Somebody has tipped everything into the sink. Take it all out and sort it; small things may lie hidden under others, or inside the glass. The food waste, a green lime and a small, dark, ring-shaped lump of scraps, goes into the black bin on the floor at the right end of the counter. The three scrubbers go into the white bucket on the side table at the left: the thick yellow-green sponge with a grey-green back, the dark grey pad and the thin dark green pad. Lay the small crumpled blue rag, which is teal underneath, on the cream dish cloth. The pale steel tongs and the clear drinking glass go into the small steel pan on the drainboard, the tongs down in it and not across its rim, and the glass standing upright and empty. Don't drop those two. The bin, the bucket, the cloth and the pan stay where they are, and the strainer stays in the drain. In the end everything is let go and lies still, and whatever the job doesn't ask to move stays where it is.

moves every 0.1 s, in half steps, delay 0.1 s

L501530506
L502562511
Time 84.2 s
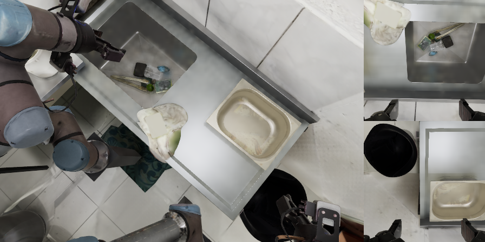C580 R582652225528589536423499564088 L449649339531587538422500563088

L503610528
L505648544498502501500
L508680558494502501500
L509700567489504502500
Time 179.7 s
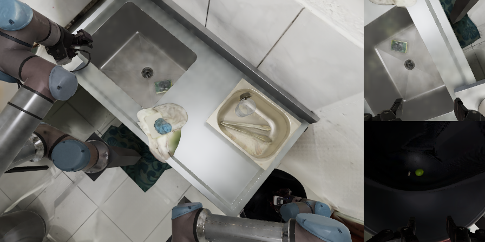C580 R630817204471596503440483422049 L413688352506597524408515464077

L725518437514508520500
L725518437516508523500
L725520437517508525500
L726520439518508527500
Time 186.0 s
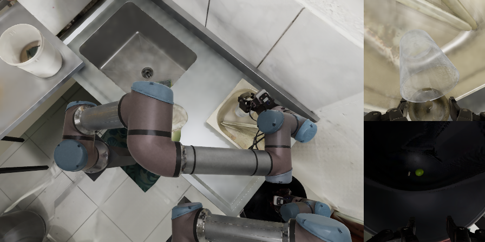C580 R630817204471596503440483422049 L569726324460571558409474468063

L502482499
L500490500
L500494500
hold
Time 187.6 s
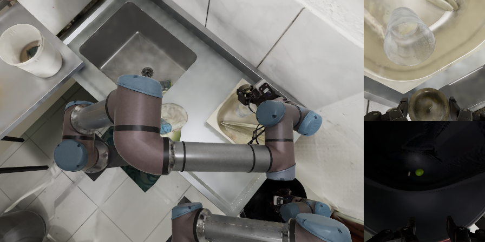C580 R630817204471596503440483422049 L560711330460571558409475468063

L311526593495500491490
L306552596494500490490
L306574593496500489490
L308590592496500489490
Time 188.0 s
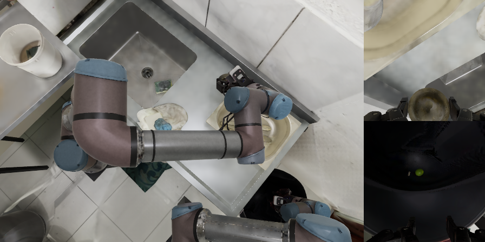C580 R630817204471596503440483422049 L538714342463574556408478469063

L312602590496500489490
L316612589496500489490
L319620587494500490490
L323626585492500491490
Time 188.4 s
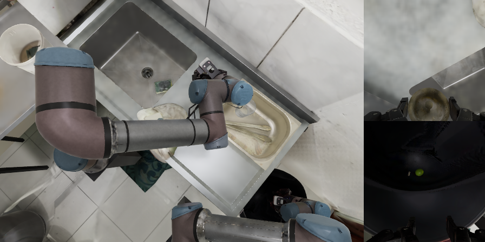C580 R630817204471596503440483422049 L516726353467577555407482469063

L326632583478498485490
L329638580463498480490
L334642577442496472490
L339646574425494463490
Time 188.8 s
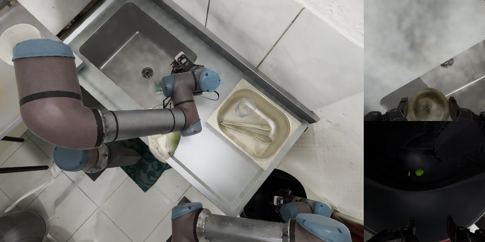C580 R630817204471596503440483422049 L495742363472584545406485470063

L346646570410492458490
L353646565401492454490
L361644563394490451490
L367640562392490447490
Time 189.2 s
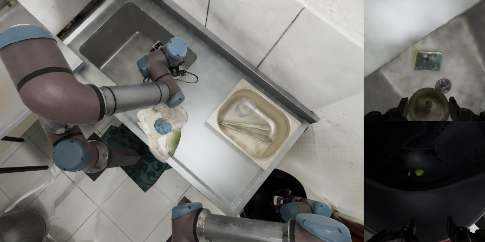C580 R630817204471596503440483422049 L476760371486599509405489472063

L368644564392488447490
L366648565392488447490
L367654566402488451490
L367660566411488455490
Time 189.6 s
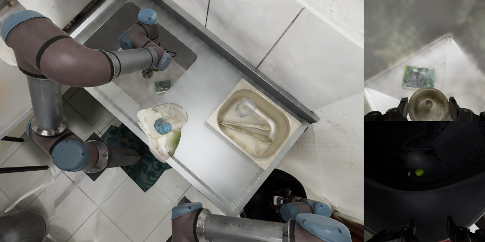C580 R630817204471596503440483422049 L461778379506593464404495471062

L386654558432490463490
L406650548450492474490
L435642531469496483490
L459638517481498491490
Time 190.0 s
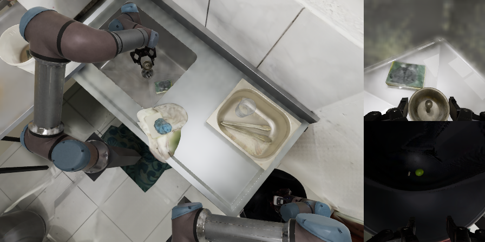C580 R630817204471596503440483422049 L448796386520578441405501468062

L478622506490498494490
L489606502494500497490
L495576499
L496550498
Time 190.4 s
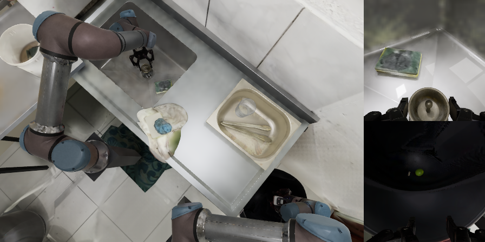C580 R630817204471596503440483422049 L445809388522575438405501468062

L498530497
L498516497
L499510498
L499506498
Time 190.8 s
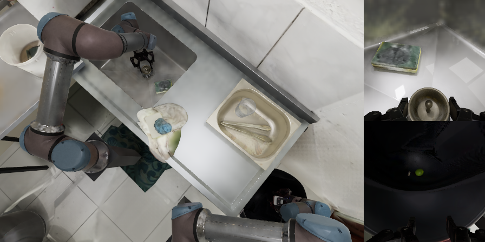C580 R630817204471596503440483422049 L445812387522575437405501468062

L499506498
L499504498
hold
hold
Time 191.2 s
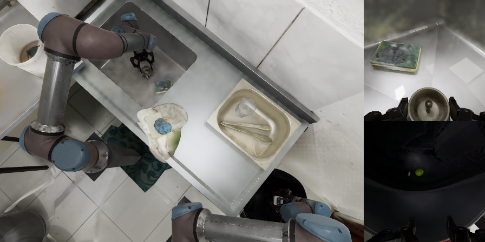C580 R630817204471596503440483422049 L445813387522574437405501468062

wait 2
L499512503
L498526504
L498536504
L499542505
L498538504
